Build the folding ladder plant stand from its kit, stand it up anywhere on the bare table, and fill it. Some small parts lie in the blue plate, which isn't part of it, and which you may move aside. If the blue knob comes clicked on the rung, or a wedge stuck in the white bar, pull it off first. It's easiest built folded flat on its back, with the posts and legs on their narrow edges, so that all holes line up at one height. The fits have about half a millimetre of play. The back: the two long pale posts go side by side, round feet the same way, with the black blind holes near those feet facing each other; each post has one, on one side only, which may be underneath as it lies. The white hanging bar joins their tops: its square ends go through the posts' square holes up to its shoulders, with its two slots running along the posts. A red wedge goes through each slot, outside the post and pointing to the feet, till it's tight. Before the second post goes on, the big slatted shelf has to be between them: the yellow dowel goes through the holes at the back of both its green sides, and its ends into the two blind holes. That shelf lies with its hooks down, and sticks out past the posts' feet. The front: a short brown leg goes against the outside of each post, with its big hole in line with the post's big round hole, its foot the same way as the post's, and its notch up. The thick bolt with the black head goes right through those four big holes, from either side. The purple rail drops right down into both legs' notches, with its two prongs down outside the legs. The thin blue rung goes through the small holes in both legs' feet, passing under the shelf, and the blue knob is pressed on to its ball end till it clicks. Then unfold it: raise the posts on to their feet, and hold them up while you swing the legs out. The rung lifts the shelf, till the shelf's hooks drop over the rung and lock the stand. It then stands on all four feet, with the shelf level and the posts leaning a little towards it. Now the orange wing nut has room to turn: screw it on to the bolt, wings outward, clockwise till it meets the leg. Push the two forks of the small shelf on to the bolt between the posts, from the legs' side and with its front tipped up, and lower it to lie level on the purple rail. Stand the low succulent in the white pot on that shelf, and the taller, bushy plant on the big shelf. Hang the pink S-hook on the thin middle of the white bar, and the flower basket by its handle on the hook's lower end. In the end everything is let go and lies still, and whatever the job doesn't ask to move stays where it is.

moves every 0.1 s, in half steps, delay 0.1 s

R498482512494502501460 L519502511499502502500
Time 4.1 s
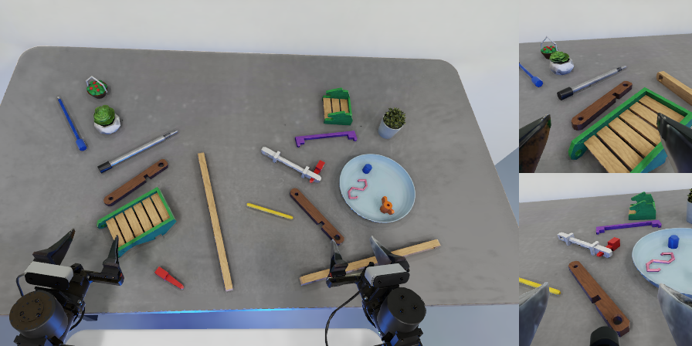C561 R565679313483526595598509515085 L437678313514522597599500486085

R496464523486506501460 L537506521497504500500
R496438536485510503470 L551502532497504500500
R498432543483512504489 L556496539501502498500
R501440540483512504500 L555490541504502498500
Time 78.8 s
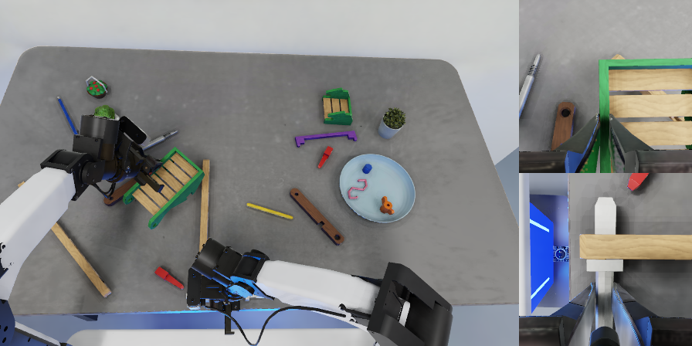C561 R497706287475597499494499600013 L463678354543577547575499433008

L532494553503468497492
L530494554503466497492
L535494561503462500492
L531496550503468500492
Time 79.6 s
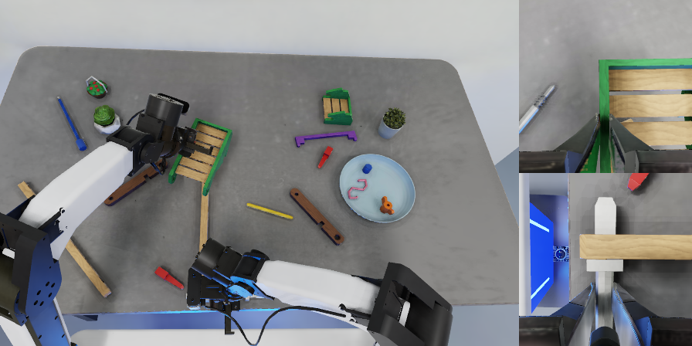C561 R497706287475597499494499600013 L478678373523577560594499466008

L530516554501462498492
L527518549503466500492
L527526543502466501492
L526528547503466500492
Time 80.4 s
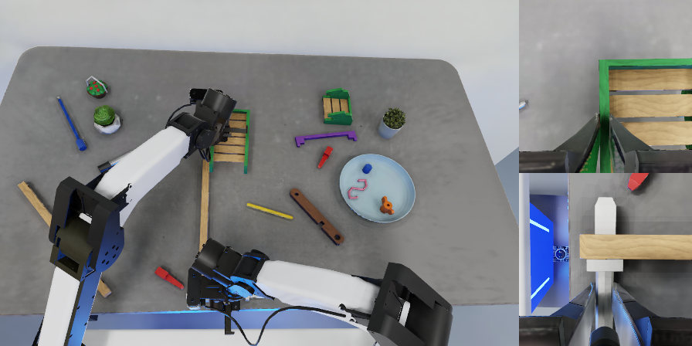C561 R497706287475597499494499600013 L490687387504577563600498496008

L497522516504490501492
L498512514507492501492
L495510512506494499492
L494512510504496501492
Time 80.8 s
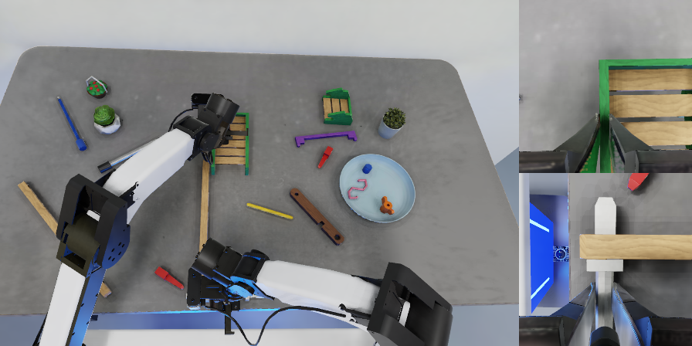C561 R497706287475597499494499600013 L491691388502578563600498499008

L494518508
L494522508
L494522508504496501492
L494516508504496501492
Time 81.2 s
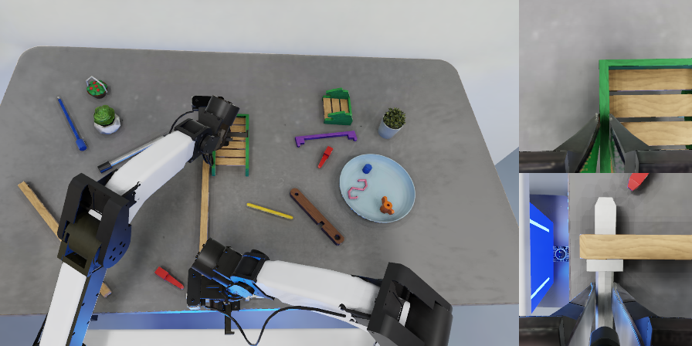C561 R497706287475597499494499600013 L491693388502577563600498500008

L494508508504496501492
L492502509504496501492
L494504508
L494502508
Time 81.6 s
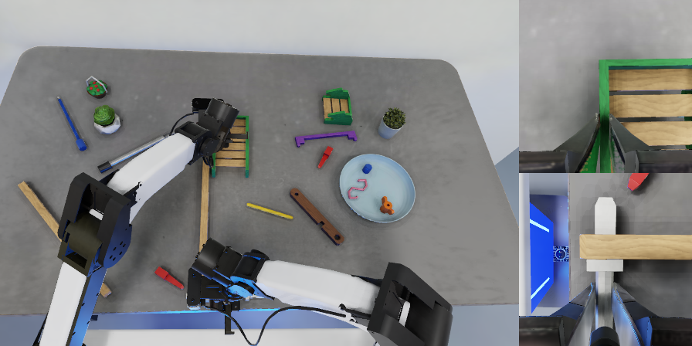C561 R497706287475597499494499600013 L491695388502577564600498500008

L494502508
L492502506
L492502506
L494502508
L494502508
L494502508
L494502508
L494500508
L494502508
L492502506
L492502506
L493502505
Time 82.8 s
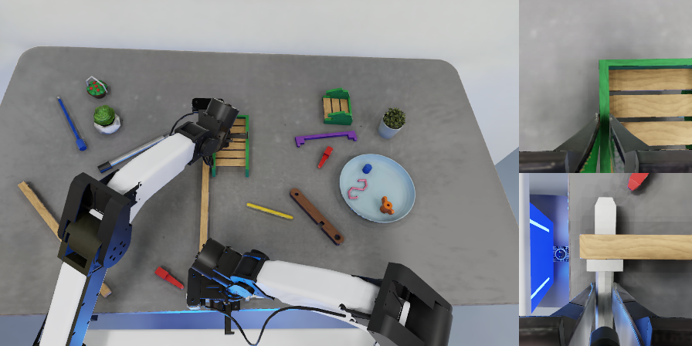C561 R497706287475597499494499600013 L491694388502577564600498500008

L493502505
L493502505
L493502505
L495502503
L495504503
L495504503
L496502505
L497502503
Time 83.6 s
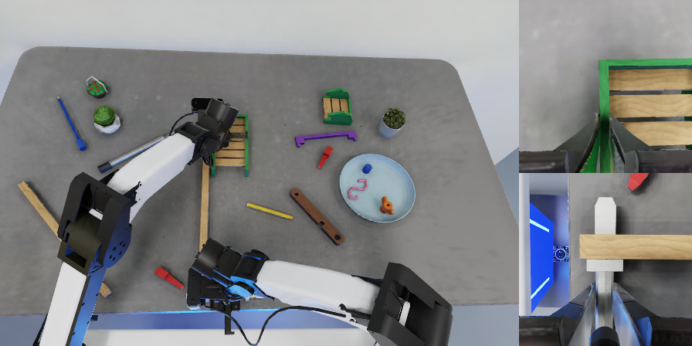C561 R497706287475597499494499600013 L490695388501577564600498500008

L497502503
L496500505
L497500503
L497500503
L496500505
L497500503
L497500503
L496500505
L497500503
L497500503
L497500503
L497500503
L497500503
R500500500500498500531 L493502505
R500500500500498500531 L491504505
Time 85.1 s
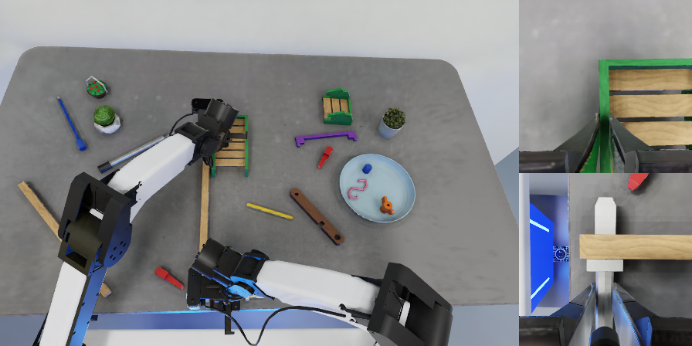C561 R497706287474597499494499600015 L490695388501577564600498500008

R500500500500498500525 L492508504
R498500499500500500506 L494510501
L499506502
L499504502
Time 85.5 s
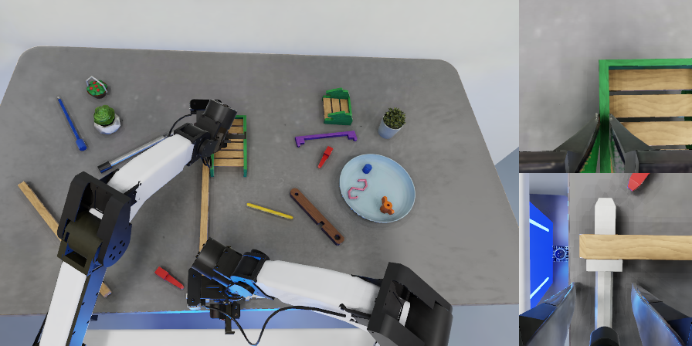C561 R497706288474597500494499600043 L489696389501576564600498501008

R504482498 L499502502500498503516
R510464498 L499502502500498503516
R514452499 L497502500499498502513
R518450500 L498506499
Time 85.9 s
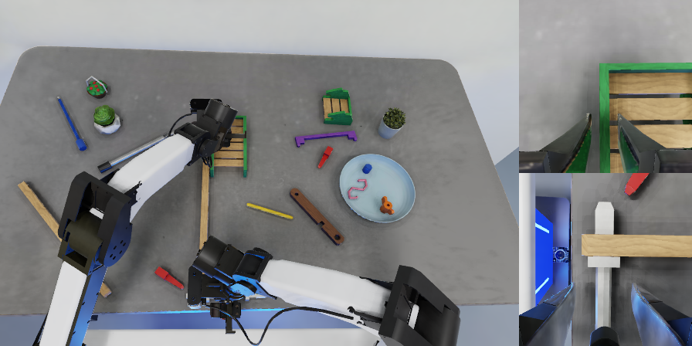C561 R497702288473596500494498600043 L489695389500576565600498502022

R536460517500502503483 L500506497
R551468532499506510482 L498508496
R541484526499506507489 L498508496
R537490528499504510500 L498506496
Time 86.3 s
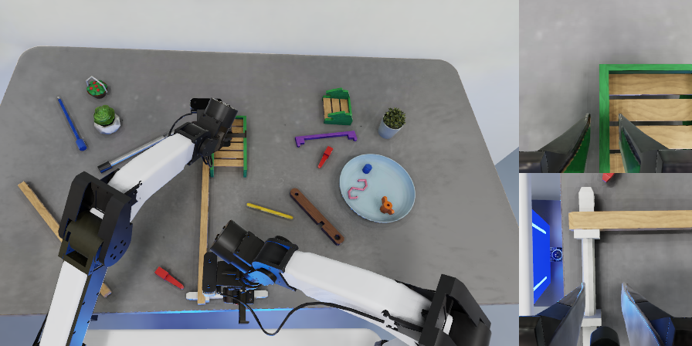C561 R503694292470595502498497600026 L489695389500576565600498502023

R541494535498506514500 L498506496
R553490549500510518500 L498508496
R530494530501504514500 L497508497
R529496527501502514500 L498506496
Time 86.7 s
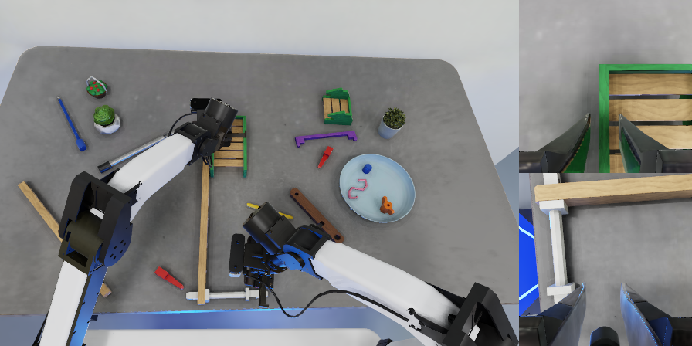C561 R512693300463593505504496600025 L489695389500576565600498502023

R537498536500504518500 L498506496
R551496551502508520500 L498508496
R530496530501504514500 L498508496
R529496527501502514500 L498508496
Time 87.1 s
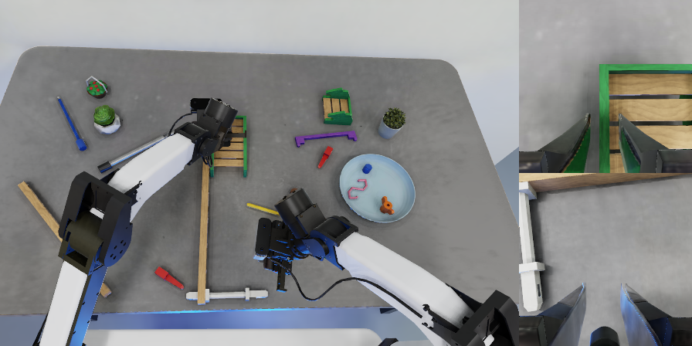C561 R520692308455589509510495599025 L489695389500576565600498502023

R539498535500504518500 L498508496
R551500548502508520500 L498506496
R528498529501502514500 L498506496
R527500527501502514500 L498506499
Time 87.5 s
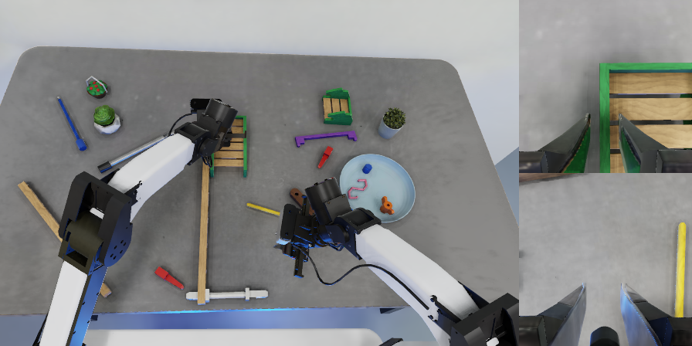C561 R528692315448584513516495599025 L489696389500576565600498502023

R537506536500506518500 L498504499
R548508548502508520500 L498504499
R528506529500502516500
R520506522500500513500
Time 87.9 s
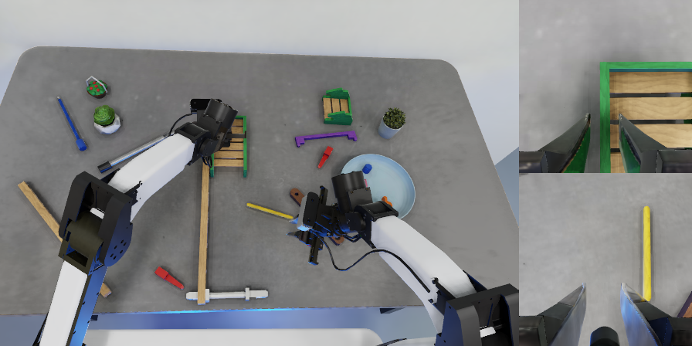C561 R536693323441579517522495597025 L489696389500576565600498502023

R522506524500502513500
R525510526500504513500
R519508521501502511500
R513506516501500511500
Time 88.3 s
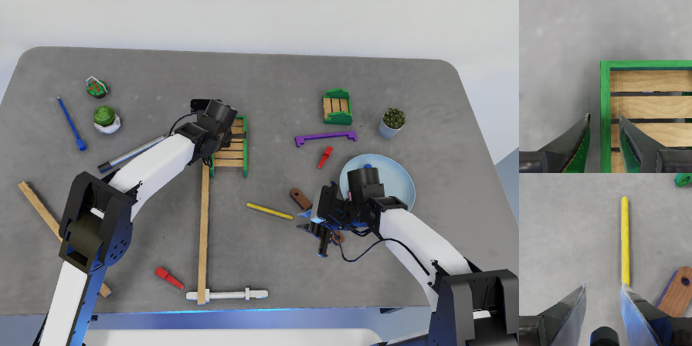C561 R541695328437575519525496597025 L489696389500577564600499502023

R506502508501500508500
R505502507499500507500
R505504507499500507500
R506506508498500506500
